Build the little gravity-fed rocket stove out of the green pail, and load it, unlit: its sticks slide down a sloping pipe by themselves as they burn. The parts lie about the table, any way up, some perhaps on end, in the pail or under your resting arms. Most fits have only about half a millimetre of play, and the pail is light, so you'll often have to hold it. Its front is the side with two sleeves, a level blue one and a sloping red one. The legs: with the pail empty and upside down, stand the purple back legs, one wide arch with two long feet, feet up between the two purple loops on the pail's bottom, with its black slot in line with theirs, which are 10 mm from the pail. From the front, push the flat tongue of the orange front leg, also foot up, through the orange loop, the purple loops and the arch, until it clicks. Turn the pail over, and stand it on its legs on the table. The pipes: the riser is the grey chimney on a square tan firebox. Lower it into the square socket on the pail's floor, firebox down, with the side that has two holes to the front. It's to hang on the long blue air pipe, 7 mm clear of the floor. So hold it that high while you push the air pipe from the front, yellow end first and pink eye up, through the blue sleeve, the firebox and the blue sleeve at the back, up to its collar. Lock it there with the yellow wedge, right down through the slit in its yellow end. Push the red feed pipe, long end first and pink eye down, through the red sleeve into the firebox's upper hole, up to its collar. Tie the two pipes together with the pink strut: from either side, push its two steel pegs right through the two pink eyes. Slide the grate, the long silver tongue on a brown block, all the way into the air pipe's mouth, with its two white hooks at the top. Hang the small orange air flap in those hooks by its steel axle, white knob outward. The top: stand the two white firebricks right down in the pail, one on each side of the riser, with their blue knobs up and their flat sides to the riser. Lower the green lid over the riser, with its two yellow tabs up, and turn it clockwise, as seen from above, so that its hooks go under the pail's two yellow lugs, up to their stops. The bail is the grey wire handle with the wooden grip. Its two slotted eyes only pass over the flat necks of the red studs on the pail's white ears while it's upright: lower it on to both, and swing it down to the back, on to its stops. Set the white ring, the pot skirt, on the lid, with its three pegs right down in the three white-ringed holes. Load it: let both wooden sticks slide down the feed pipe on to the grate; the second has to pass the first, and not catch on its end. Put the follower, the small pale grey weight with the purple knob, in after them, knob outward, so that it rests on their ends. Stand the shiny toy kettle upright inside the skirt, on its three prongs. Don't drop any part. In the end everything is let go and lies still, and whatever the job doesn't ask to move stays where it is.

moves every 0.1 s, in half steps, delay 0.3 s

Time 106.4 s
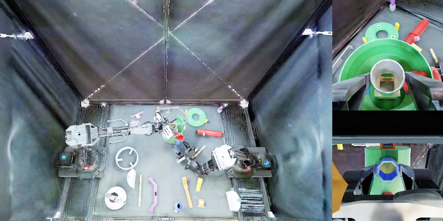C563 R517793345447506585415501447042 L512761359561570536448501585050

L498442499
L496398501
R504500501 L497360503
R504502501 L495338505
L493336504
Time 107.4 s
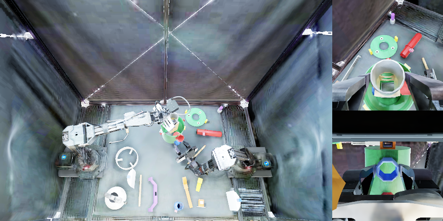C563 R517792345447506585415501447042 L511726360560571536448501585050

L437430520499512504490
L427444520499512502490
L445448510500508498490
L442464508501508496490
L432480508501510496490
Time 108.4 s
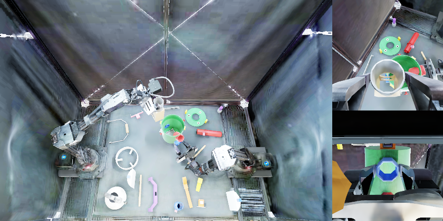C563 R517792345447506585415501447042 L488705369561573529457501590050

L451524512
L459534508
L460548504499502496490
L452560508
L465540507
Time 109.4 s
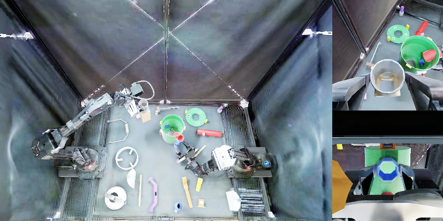C563 R517792345447506585415501447042 L469724373564572528457502590050

L472558505
L467572506501496498490
L475550506
L478550503500496498490
L477560506500496498490
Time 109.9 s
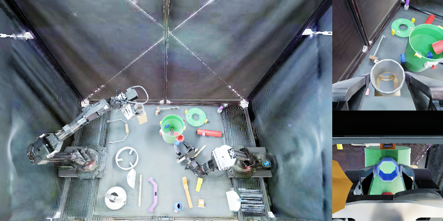C563 R517792345447506585415501447042 L462736376564570531455502589050

L473570509
L479552505500496498490
L486546501
L490542500
L492540502500498500490
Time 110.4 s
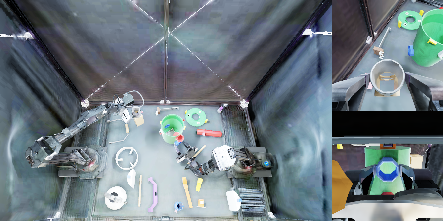C563 R517792345447506585415501447042 L456749378563570534451502587050

L492536502
L496532499
L496530499
L496528501
L498528500
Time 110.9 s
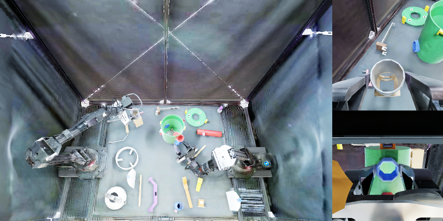C563 R517792345447506585415501447042 L454755378563569536450501587050

L498528500
L498528499496498501490
L498524499
L500518498
L501514498
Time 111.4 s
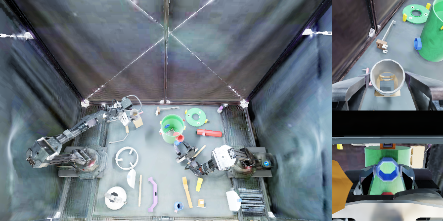C563 R517792345447506585415501447042 L453759379563568536450501586050

L501514498
L501512496
L501510498
L501508498
L501508498
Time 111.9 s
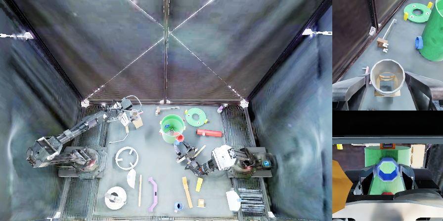C563 R517792345447506585415501447042 L453760379563569536449501586050

L501508498
L501508498
L501508498
L501508498
L501506498
L501504498
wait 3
L500506498
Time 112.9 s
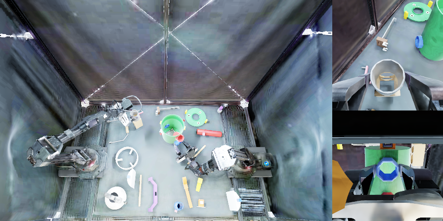C563 R517792345447506585415501447042 L453761379563569536449502586050

L500514498500502500490
L498514500
L499514502
L499514502500500500490
L499514502
L499514502
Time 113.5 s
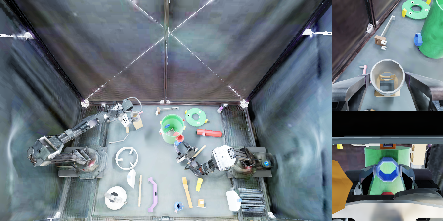C563 R517792345447506585415501447042 L453763378563569535451502587050

L499514502498500500490
L499512502
L496510501
L498506500
hold
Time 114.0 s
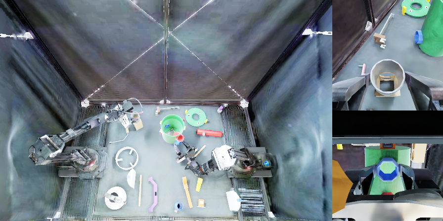C563 R517792345447506585415501447042 L453766378563570533452502587050

hold
hold
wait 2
L499500502500500500514
L498500500500500500514
L498500500500500500512
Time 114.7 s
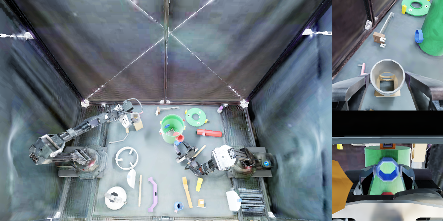C563 R517792345447506585415501447042 L453767378563570533451502587050

hold
hold
hold
hold
L486486493
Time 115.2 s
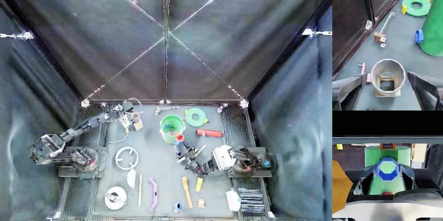C563 R517792345447506585415501447042 L453767378563570533451502587062

L471470484
L460440479493506506500
L454418474486512512500
L466410486482516521500
L481414497481516525500
R500476502 L490422500481512531500
R500454500501500498490 L490430502482508535500
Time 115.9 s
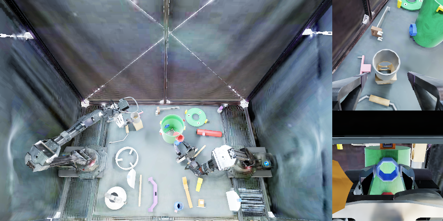C563 R517792345447506585415501447042 L445757373559577523456507590062

R488428503518494473490 L492432500485502539500
R481416505533488451490 L496432499487498538500
R473420509547482433490 L496434499491492539500
R472426513556482426490 L496434499495486538500
R472434513562482425490 L496438499496482536500
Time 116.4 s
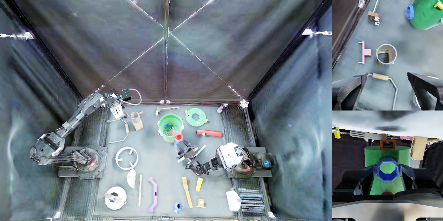C563 R516783344444506583420522445042 L442743373537593508457509590062

R469436510564480425490 L496438499498480535500
R472438511566480426490 L496456499501488522500
R472440511567482428490 L500474500502494510500
R473444509570484431490 L502484501
R475448508570484433490 L502486501
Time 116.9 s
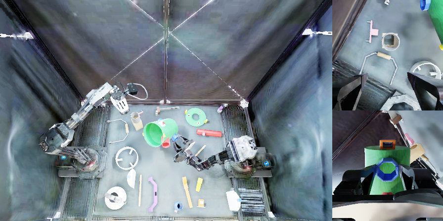C563 R510771345436504577458582461042 L441734373511599505446501584062

R477454506573484435490 L504486501
R477458508575484436490 L504488501
R479468507577486438490 L504488501
R481474507580488439490 L504488499
R481484505582488441490 L504488499
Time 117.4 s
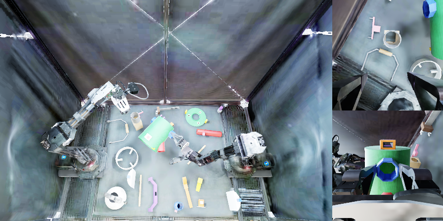C563 R506762347428502569517597515042 L441732373508600505445500584062

R483492504583490443490 L502488501
R485506506581492445490 L502488501
R487518505578492448490 L504488499
R489524505562494458490 L504488499
R493522506548496470490 L502488501
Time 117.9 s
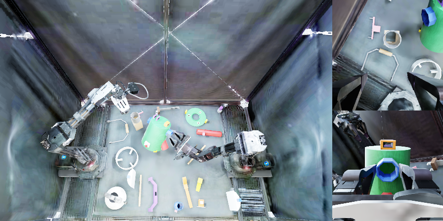C563 R503759347420496560553542573042 L441732373508600505445500583062

R495532503533498482490 L502488501
R495542505522500488490 L504488499
R497532505513500493490 L504488499
R497516505505500497490 L502488501
R498506507 L502488501
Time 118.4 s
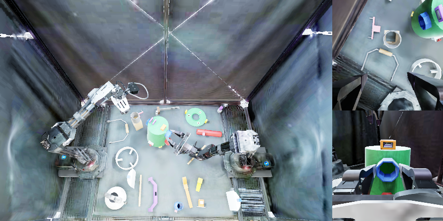C563 R501765348417494556556502583042 L441732373508600505445500583062

R498504507 L504488499
R499504506 L504488499
R499504506 L502488501
R499504506 L502488501
R499504506 L504488499
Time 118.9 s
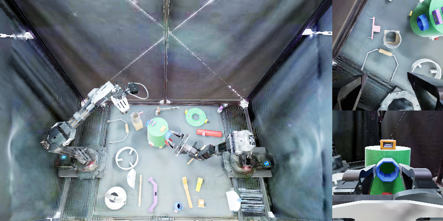C563 R501767348417494555555500583042 L441732373508600505445500583062

R499504506 L504488499
R499504506 L502488501
R499502504 L502488501
R499500502 L504488499
R499498502 L504488499
R496496501 L502488501
R498498500 L502488501
L504488499
R498498499 L504488499
R498498499 L502488501
R498498499 L502488501
R498498499 L504488499
L504488499
L502488501
L502488501
L504488499
L504488499
L502488501
L502488501
L504488499
R500506500 L504488499
R500516502501500498490 L502488501
R500518500 L502488501
R500516500502500500490 L504488499
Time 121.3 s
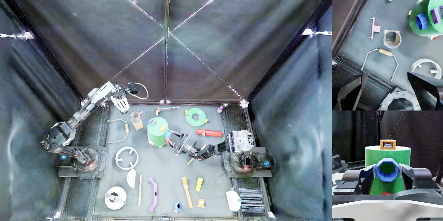C563 R501768348417494556556499583042 L441732373508600505445500583062

R500514500 L504488499
R500512500502498501490 L502488501
R500514500 L502488501
R500512502 L504488499
R501508504 L504488499
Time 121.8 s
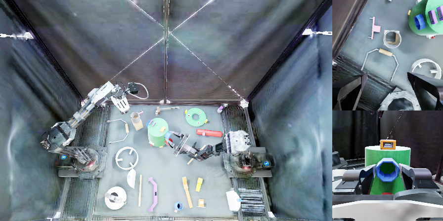C563 R501771348417494555555497583042 L441732373508600505445500583062

R501502504 L502488501
L502488501
R503502503 L504488499
R503502503 L504488499
R503502503 L502488501
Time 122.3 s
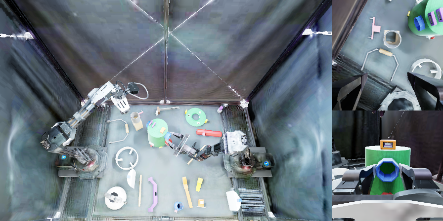C563 R501773348417493555555497584042 L441732373508600505445500583062

R503502503 L502488501
R503502503 L504488499
R503502503 L504488499
L502488501
L502488501
L504488499
L504488499
R502502500500500498519 L502488501
R502502500500500498519 L502488501
R502502500500500500517 L504488499
L504488499
L502488501
R500504500 L502488501
R500506500 L504488499
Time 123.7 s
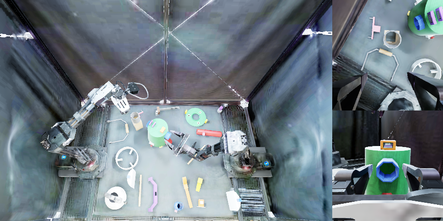C563 R501772349417493555555497584059 L441732373508600505445500583062

R514492490 L504488499
R529478483 L502488501
R545444464490512502500 L502488501
R554418450482520509500 L504488499
R541406440465536519487 L504488499
R530412447452550524487 L502488501
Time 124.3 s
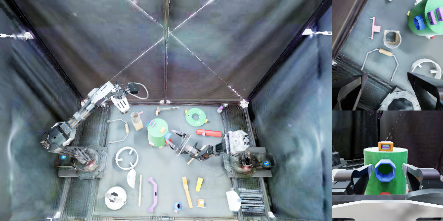C563 R506769348419493558558499581059 L441732373508600505445500583062

R521418450444558532492 L502488501
R521426450443560535500 L504488499
R519436450444562539500 L504488499
R519442450444562541500 L502488501
R516454447448562540500 L502488501
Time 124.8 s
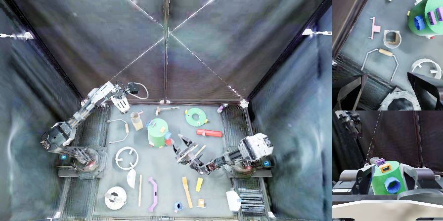C563 R512750337446503584580533550048 L441732373508600505445500583062

R515464443450562541500 L504488499
R513476443451562543500 L504488499
R511484444451562545500 L502488501
R511494444453564544500 L502488501
R511502444455564542500 L504488499
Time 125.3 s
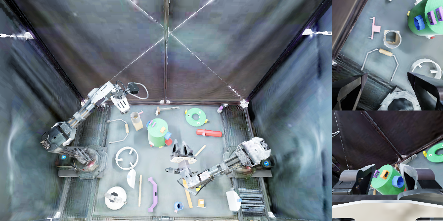C563 R517740327488527595574567490048 L441732373508600505445500583062

R509510446457566542500 L520512462505506497480
R508516449457568542500 L533536424509510496480
R510528450459570541500 L545550392511516493488
R508536449458570539500 L547554383511518493500
R508546449458570537500 L544554386510518491500
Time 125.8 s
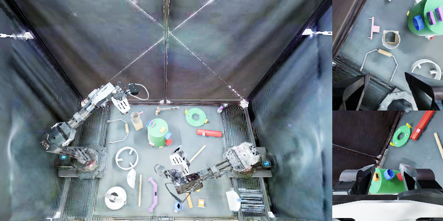C563 R520741315520558579531573438048 L443736369508599507446499584044

R507552447457570535500 L543552389510520491500
R507564445457572533500 L542552387508520492500
R507570445458572531500 L544552386508520490500
R509576444456572531500 L543554389505522488500
R509580444456572529500 L543556389505522488500
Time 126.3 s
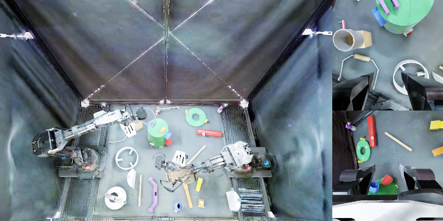C563 R522753304536584541470552420048 L453749343514598511458496591042

R509590444455574526500 L543558391503522489500
R507598443454574524500 L545562390503524489500
R503602446455570519500 L544568392501524489500
R504602448457566517500 L542572393500524490500
R500578459466552512500 L542576395500524490500
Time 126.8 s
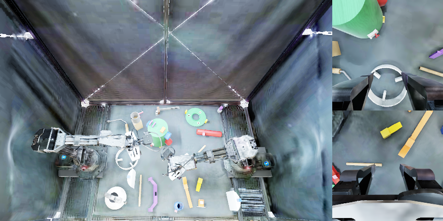C563 R526775294531595493422521441048 L463763318523597510473496596042

R497556470476538510500 L542578395498524490500
R496542476480530509500 L541582397496524491500
R497542478481528507500 L540584402496524491500
R495526487487518505500 L524556437499516494500
R496514491495508503500 L511522469499508496500
